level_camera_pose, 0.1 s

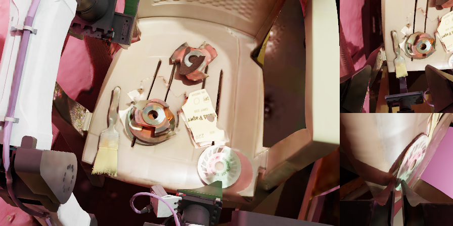R 109 790 129, 19 56 81, 7 -83 56, 9. L -126 534 371, 10 91 39, 97 0 -25, 87. Camera 801, 0 93 37, 100 0 0
R527698282519556581507417556009 L468634343510591539597500475087

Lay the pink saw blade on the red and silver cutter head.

R527694282517555581509417555000
